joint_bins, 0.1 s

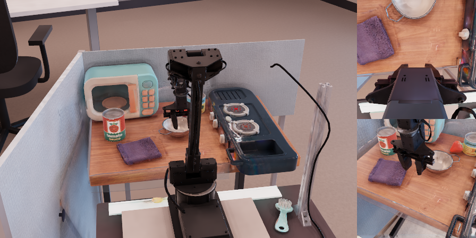R joints -1 -10 38 -4 54 4, 234 -15 114, 9 -5 -99, -8 -100 4, 27. Camera -747 144 696, 86 -13 -50, -15 -99 0

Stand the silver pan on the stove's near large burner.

128 132 129 123 116 104 130
